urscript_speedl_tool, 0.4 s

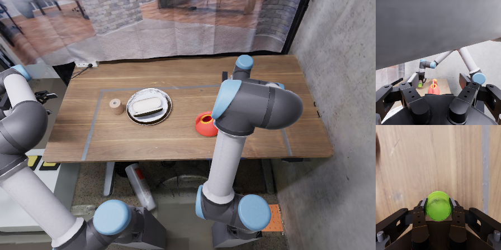R 224 987 783, -5 99 12, 6 -12 99, 39. L -576 717 544, 98 -19 2, 2 0 -100, 75. Camera 1042, -2 86 52, 100 2 0

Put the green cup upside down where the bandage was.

speedl(in_tool([-0.053, -0.030, 0.007, 0.10, -0.06, 0.08]), a=5) # right
rq_move(255) # right
speedl(in_tool([0.000, 0.000, 0.000, 0.00, 0.00, 0.00]), a=5) # left
rq_move(31) # left
